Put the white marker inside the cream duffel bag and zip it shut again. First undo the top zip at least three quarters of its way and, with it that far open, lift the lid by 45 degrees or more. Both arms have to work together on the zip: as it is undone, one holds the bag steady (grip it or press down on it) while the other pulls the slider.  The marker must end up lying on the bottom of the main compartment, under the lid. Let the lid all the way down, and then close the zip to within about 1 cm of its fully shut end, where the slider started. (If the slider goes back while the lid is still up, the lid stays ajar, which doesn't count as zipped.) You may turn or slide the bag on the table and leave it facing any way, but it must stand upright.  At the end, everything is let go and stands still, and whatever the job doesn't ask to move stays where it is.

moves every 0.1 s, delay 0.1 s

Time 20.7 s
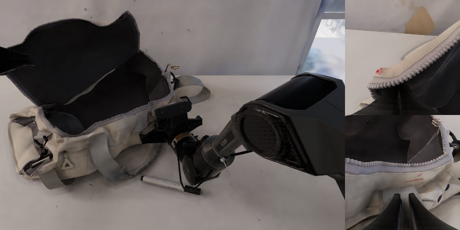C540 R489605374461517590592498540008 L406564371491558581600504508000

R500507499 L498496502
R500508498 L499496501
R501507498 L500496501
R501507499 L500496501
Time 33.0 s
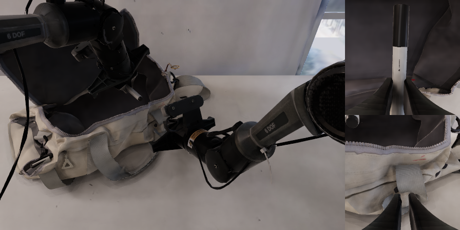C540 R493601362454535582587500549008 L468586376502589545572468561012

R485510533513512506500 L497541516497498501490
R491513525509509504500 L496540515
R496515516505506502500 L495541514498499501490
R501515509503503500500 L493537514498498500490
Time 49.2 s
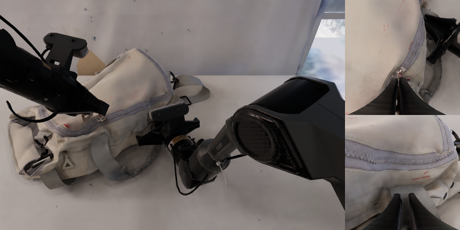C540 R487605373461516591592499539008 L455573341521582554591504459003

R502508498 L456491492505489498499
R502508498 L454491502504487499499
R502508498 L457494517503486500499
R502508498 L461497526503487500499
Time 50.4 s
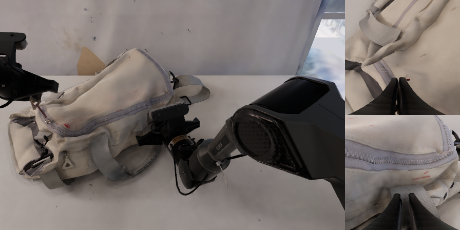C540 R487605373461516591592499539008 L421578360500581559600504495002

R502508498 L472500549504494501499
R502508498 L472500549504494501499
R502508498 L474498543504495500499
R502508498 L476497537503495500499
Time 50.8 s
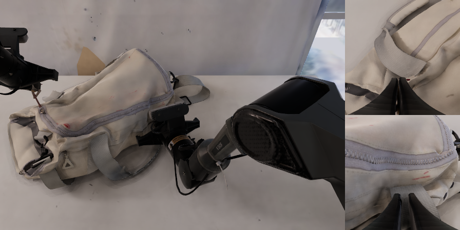C540 R487605373461516591592499539008 L414581373496581559600504501002

R502508498 L481496528503497501499
R502508498 L486495522503498501499
R502508498 L491494515503499501499
R502508498 L493493511503499501499
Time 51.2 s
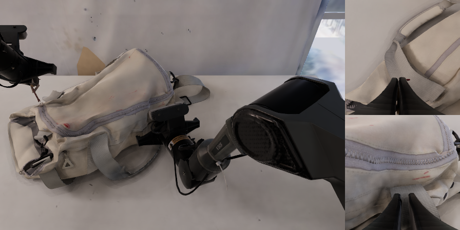C540 R487605373461516591592499539008 L408583381494581558600504506002

R502509498497500499500 L494490509504500501499
R502508498 L495489508505500501499
R502508498 L495489508505500501499
R502508498 L495489508505500501499
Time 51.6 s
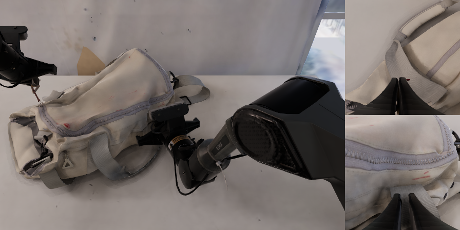C540 R487605373461516591592499539008 L408583382493581558600504506002

R502508498 L496490508505500500499
R502508498 L497491507504500500499
R502507499 L498494505
R502508498 L500496503
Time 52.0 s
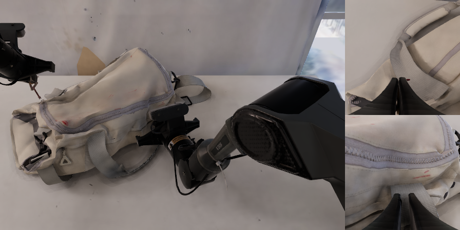C540 R487605373461516591592499539008 L407582383493580560600504506002

R502507498
R502507499
R502507499
R502507499
R502507499
R502506499
R502506499
R502507499
R502507499 L500501500500500500540
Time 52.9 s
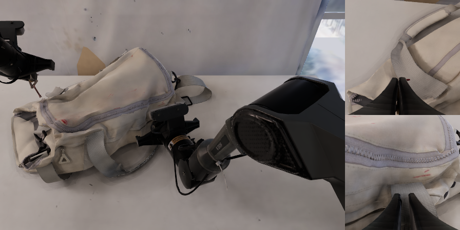C540 R487605373461516591592499539008 L407581384493579561600504506002

R502506499 L500501500500500500540
R502506499 L500502499499500500531
R502507499 L502506495497500500511
R502506499 L502506495
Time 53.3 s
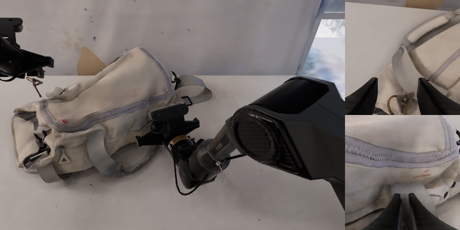C540 R487605373461516591592499539008 L406579385493577563600504507042

R502507499 L502506495
R502507499 L502506495
R502506499 L502505496
R502499498 L502496491
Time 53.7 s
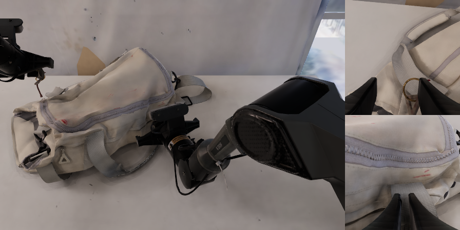C540 R487605373461516591592499539008 L406579385493578562600504507043

R503491497 L502488486
R506483492496499498500 L503474477
R509474487495497498500 L504464472
R516469477493494496500 L504464471
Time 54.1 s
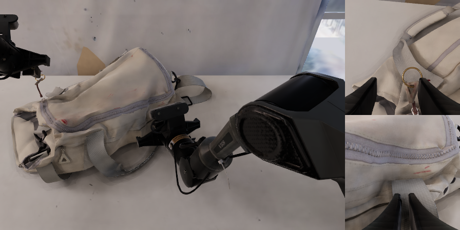C540 R487605372461520590592499540008 L407576381493579561600504507043

R521465470492491496500 L504467474
R518458473496490498500 L503478480
R511446480501490502500 L502485485
R504446489505492504500 L502494491
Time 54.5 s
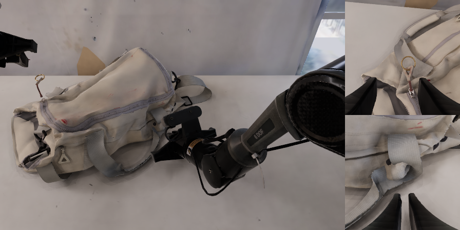C540 R497609358458547578588498548008 L407563372493578562600504507043

R500449495507493505500 L501498495
R496453503509496506500 L501501497
R493455508511498507500 L501501498
R492456510512499508500
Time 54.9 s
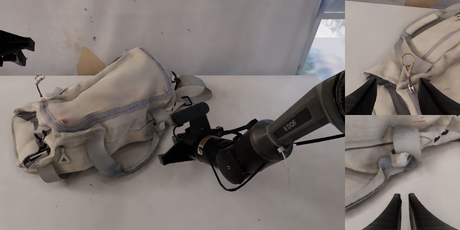C540 R499607353455553572585499553008 L408562371493579561600504507043

R492457511512499508500
R491456511512499508500
R491456512513499508500
R492462511511499507500
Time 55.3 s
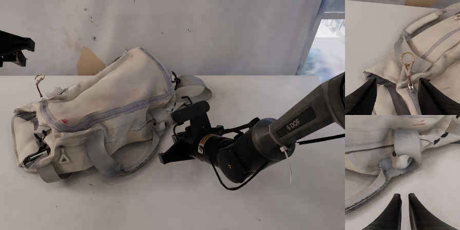C540 R499604353455551573585499553008 L408562371493579561600504507043

R494472509509499506500
R496483506505500504500
R497491504503500502500
R498496502
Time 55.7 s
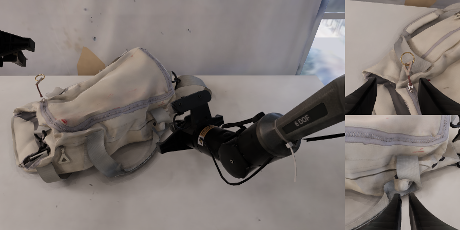C540 R498597355452543576584499554008 L408562371493579561600504507043

hold
hold
hold
hold
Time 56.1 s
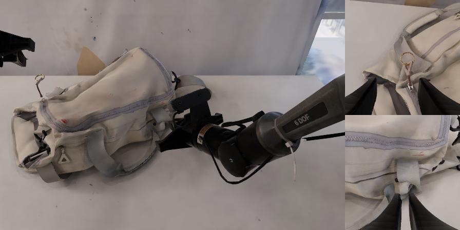C540 R497596356451542576584499554008 L408562371493579561600504507043

hold
hold
hold
hold
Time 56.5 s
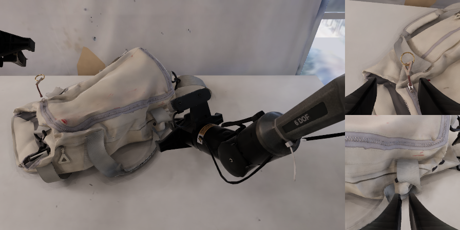C540 R497596356451542576584499554008 L408562371493579561600504507043

hold
hold
hold
hold
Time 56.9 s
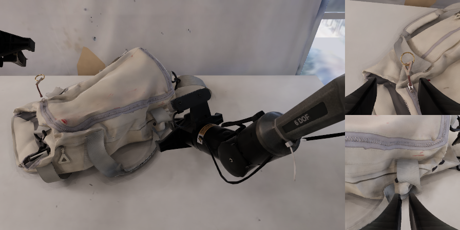C540 R497596356451542576584499554008 L408562371493579561600504507043

hold
hold
